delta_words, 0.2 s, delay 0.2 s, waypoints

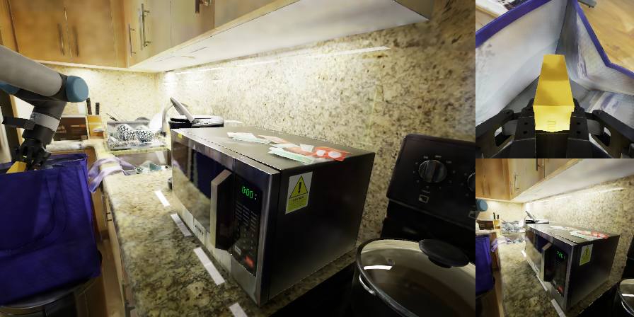R -668 269 688, -14 86 -48, -97 -1 26, 29. Camera 403, 1 27 96, 100 -5 0

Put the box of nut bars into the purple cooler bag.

R left 20 down 154 near 45 tipnear 12 tipleft 3 close 29
